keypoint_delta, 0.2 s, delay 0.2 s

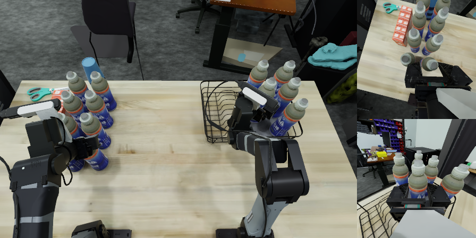R 355 673 504, 71 9 70, 71 -10 -70, 64. L -319 640 281, -13 80 59, 97 -1 23, 67. Camera 848, 1 86 50, 100 -1 0

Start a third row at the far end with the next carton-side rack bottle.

R498448497528484474471496532 L496465498528490503515490529
